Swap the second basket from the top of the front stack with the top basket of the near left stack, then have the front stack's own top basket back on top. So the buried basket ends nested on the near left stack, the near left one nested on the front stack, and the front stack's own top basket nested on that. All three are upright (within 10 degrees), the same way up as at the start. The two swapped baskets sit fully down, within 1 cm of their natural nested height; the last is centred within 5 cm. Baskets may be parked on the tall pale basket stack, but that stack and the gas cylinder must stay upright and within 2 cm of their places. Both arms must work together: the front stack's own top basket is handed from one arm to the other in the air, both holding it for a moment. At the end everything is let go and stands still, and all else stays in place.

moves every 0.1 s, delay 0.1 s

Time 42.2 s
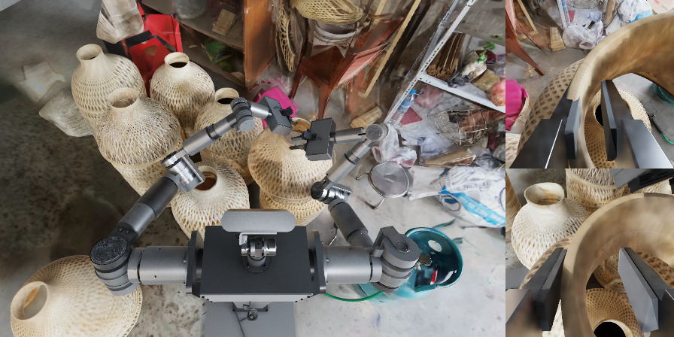C561 R541721402423559526523488597032e573747362 L550722430574562527534501406011e433716377

R501494500500500502500
R503488499501500504500
R504486499502500504500e513499505
R505487499501500504500e518501506
R509490499501500503528
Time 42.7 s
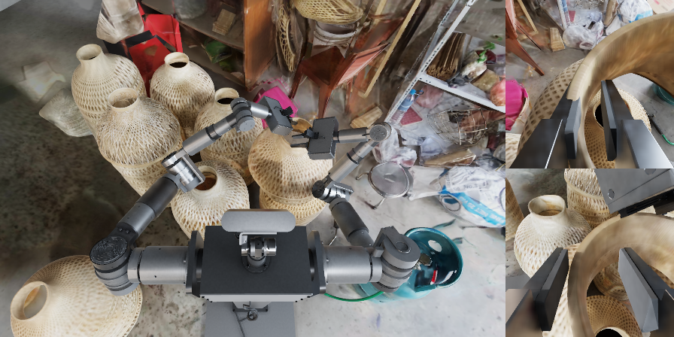C561 R543715401420553526523488596032e576746363 L550722430574562527534501406011e433716377

R509489499501501503528
R509489498501500503509
R509489498501500503500e521501506
R510491497e527504506
R513495498501501501500
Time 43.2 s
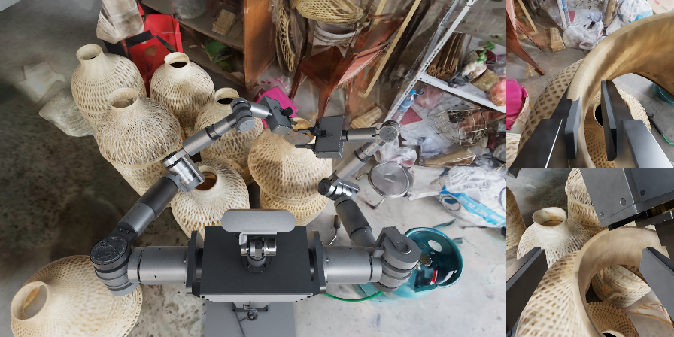C561 R547709399417548527524488596060e582745366 L550722430574562527534501406011e433716377

R512496498
R511497497
R509497498e524505502
R508498498e529507502
R510502499501500499500
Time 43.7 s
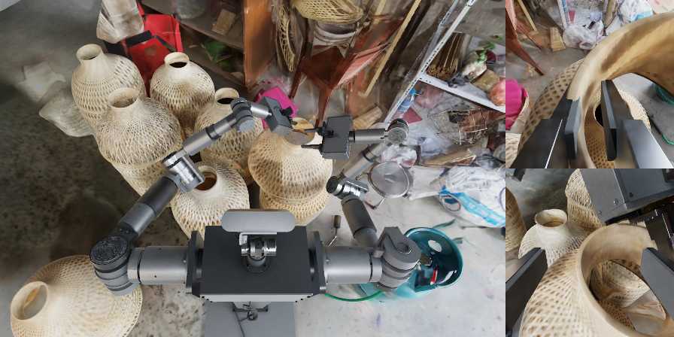C561 R552707398416547528525487596060e591745367 L550722430574562527534501406011e433716377

R509500499
R507500499e520505500
R504500500e523506499
R506503500
R505501499
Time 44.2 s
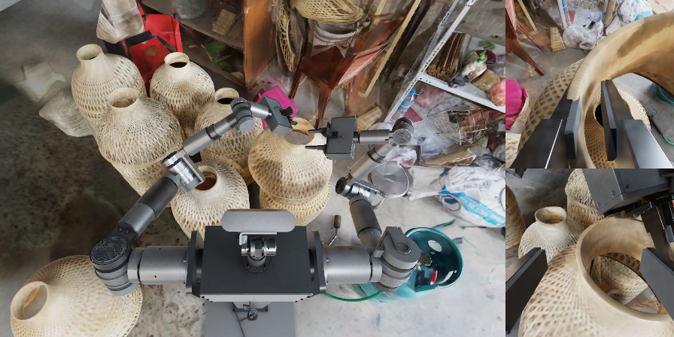C561 R555707397416547528524486596060e600747367 L550722430574562527534501406011e433716377

R505500499e521504498
R504499499e527505497
R506502500
R505501500
R503500500e517503497
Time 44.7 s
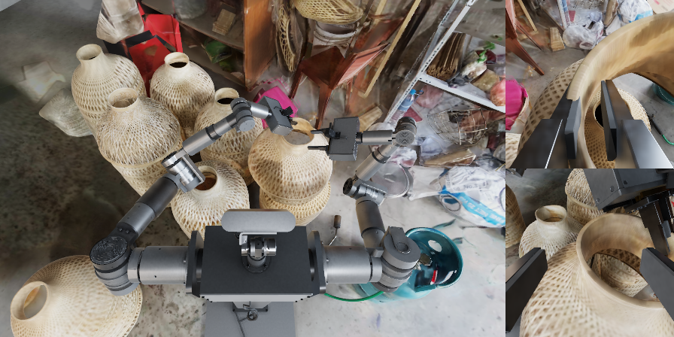C561 R557707397416547528524486596060e608748366 L550722430574562527534501406011e433716377

R506497498500500502500e522503497
R512496498
R508497499
R502499501e506501499
Re505502498
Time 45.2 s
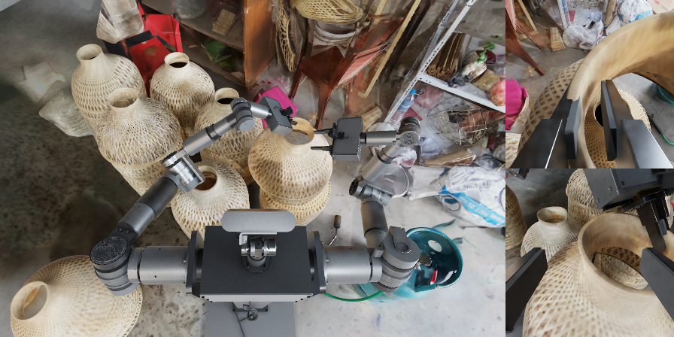C561 R559706396415545528524487596060e613748366 L550722430574562527534501406011e433716377

hold
hold
hold
L497496506501499499490e499500500
L488485522503496497490e497500501
L474472542505491495490e494500501
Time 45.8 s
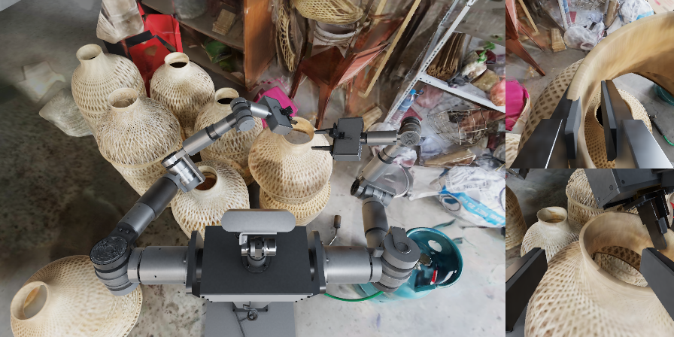C561 R560706396415545528524487596060e614748366 L548720434574560530536502407011e432716377

L458460560507485494490e492499502
L441451572508481493490e489500502
L423447578509478491490e487501502
L405448580509475491490e485503502
L388453577508473492490e486502501
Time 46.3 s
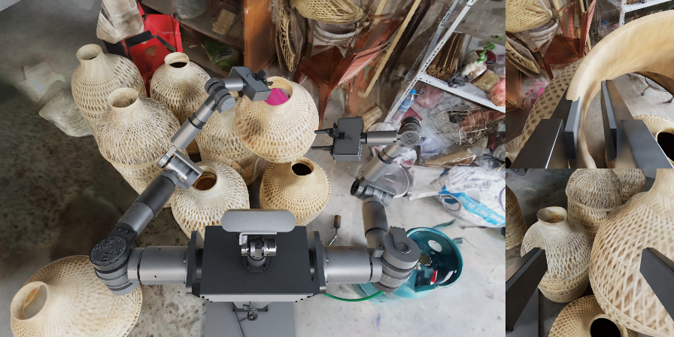C561 R560706396415546528525487596060e614748366 L512695473563543565569509428011e427716378

L376459568507472492490e486503501
L371469557506472493490e487503500
L369479545504473493490e488503500
L376489531502475494490e489502500
L390497519501478496490e491502500
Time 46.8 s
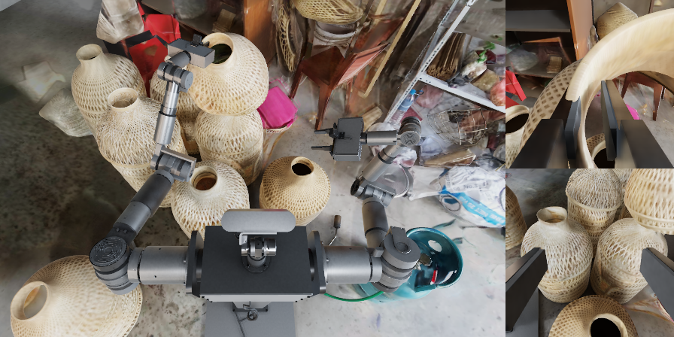C561 R560706396415546528525487596060e614748366 L445680501526529592596504472011e421718378

L409503511500482496490e493502500
L433504505499487497490e495501500
L461503501499492499490e497500500
L486501500500497499490e499501500
L498500500
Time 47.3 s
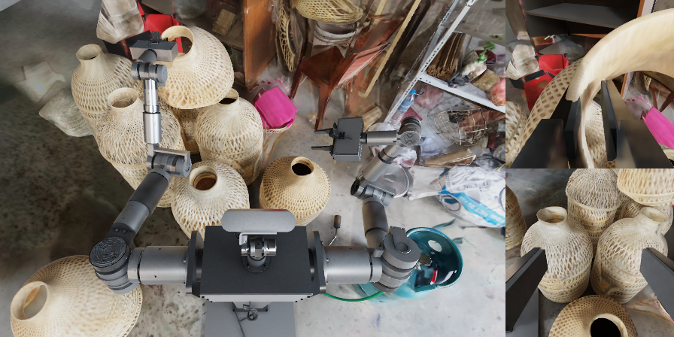C561 R560706396415546528525487596060e614749366 L414682504507530595600500493011e418718378

hold
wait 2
R492503503499501501500e496504498
R471513512495502501500e485511496
R443529521489504501500e470519492
R417544525486505500500e458526487
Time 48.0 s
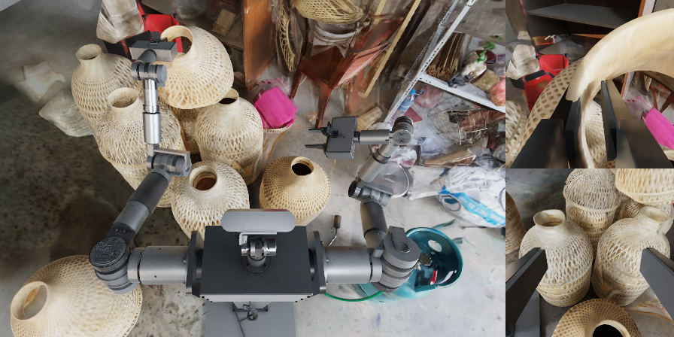C561 R551709400416546529528492596060e610752364 L414682504507529595600500493011e418718378

R399559521487505497500e449529481
R387570511489506495500e444530474
R382573496493505495500e442529468
R386570482497503495500e444526464
R397561472501502495500e450520464
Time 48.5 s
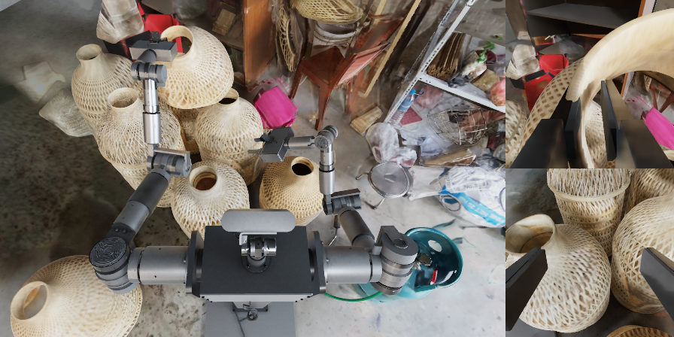C561 R492745409423556532542507590060e583766351 L414682504507529595600500493011e418718378

R412546466504500496500e457514468
R434531468504499497500e468509474
R460516478503499499500e480504484
R483505489e492502493
R497501497
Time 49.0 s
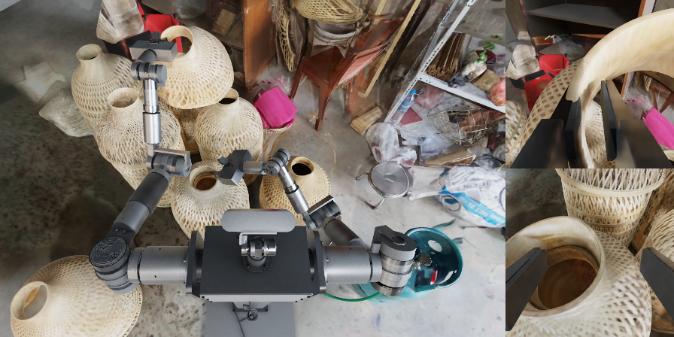C561 R462760396426557535542499591060e567772340 L414682504507529595600500493011e418718378

hold
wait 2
R497505502500500500494
R494509504499500500494
R494511504e510497511
R494511505e514496514
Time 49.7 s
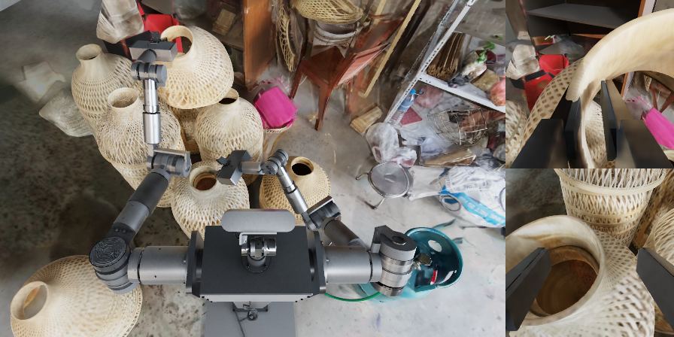C561 R460762397425557534543502590055e568772340 L414682504507529595600500493011e418718378

R496512507
R495511506
R494511505
R494511504e507497509
R494511503e509496511
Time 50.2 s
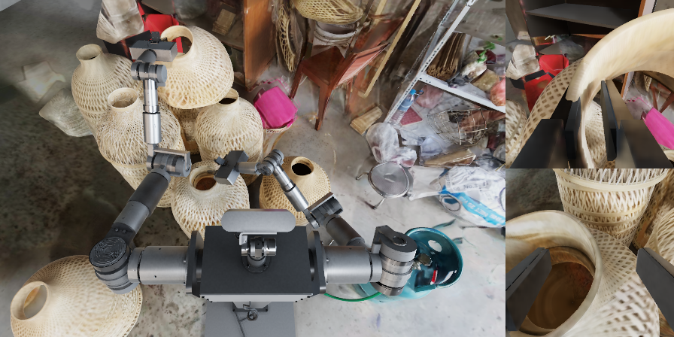C561 R458768401426557535543501590055e570771342 L414682504507529595600500493011e418718378

R495511506
R494511505
R493511503
R493511503
R493510503e503496506
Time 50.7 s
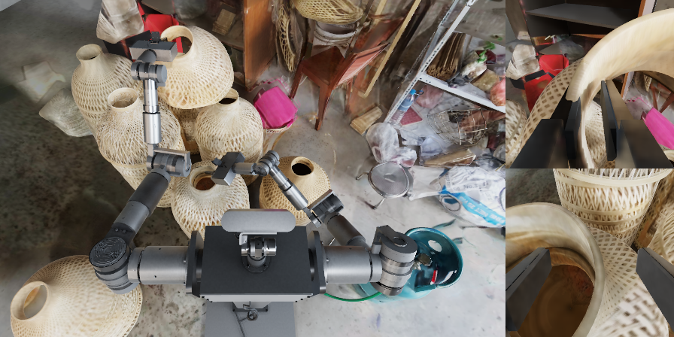C561 R454774404426557535543501590055e572770344 L414682504507529595600500493011e418718378

R496506501e505496508
R498505502
R496507503
R496506502
R496506501
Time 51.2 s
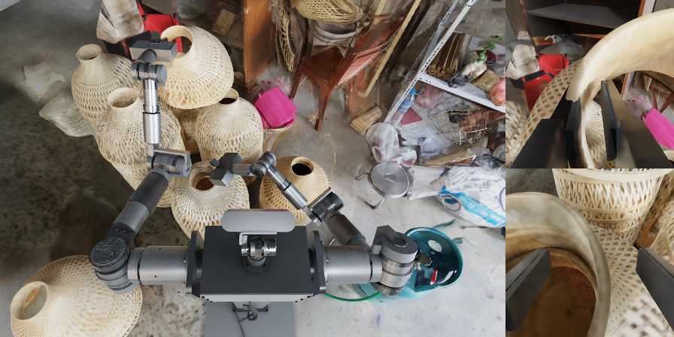C561 R452777405426557535543501590055e572770345 L414682504507529595600500493011e418718378

R495506501
R497504500e502496505
R498503500e503496506
R498503502
R499502502500500499460
